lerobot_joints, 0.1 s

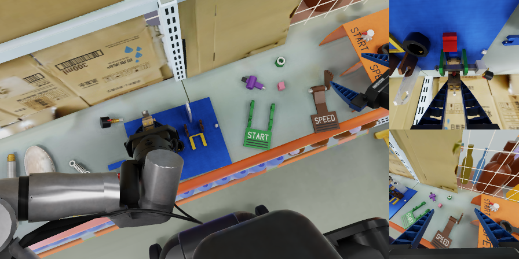R joints 16 -50 -58 -123 88 -80 67, 338 -418 167, 75 30 -59, 37 -93 0, 101. L joints -109 50 -97 -132 -125 -76 -26, 393 70 67, 58 -1 -81, 2 100 0, 26. Camera 205 11 846, 18 -6 -98, -33 -94 0
{"right_j1.pos": 15.5, "right_j2.pos": -50.2, "right_j3.pos": -58.0, "right_j4.pos": -122.7, "right_j5.pos": 88.0, "right_j6.pos": -79.8, "right_j7.pos": 66.9, "right_grip.pos": 100, "left_j1.pos": -109.2, "left_j2.pos": 50.3, "left_j3.pos": -96.8, "left_j4.pos": -132.4, "left_j5.pos": -125.3, "left_j6.pos": -76.2, "left_j7.pos": -26.2, "left_grip.pos": 25}

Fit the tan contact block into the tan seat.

{"right_j1.pos": 15.5, "right_j2.pos": -50.2, "right_j3.pos": -58.0, "right_j4.pos": -122.7, "right_j5.pos": 88.0, "right_j6.pos": -79.8, "right_j7.pos": 66.9, "right_grip.pos": 100, "left_j1.pos": -108.9, "left_j2.pos": 50.1, "left_j3.pos": -97.0, "left_j4.pos": -132.3, "left_j5.pos": -125.6, "left_j6.pos": -76.0, "left_j7.pos": -26.3, "left_grip.pos": 0}
